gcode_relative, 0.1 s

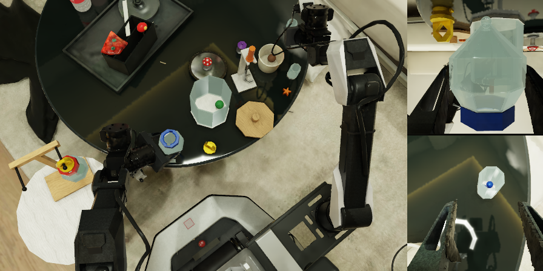R 501 -623 87, 66 -38 -65, -49 -87 1, 54. L 423 -88 96, 1 -82 -57, 100 2 0, 66. Camera 167 -18 992, 23 -17 -96, -59 -81 0

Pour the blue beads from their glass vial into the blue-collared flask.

T1 G91 G1 X4.0 Y-3.9 Z-1.1 A-0.2 B-0.5 C-0.6 S55.1
T2 G91 G1 X0.0 Y0.0 Z0.0 A0.0 B0.0 C0.0 S51.5
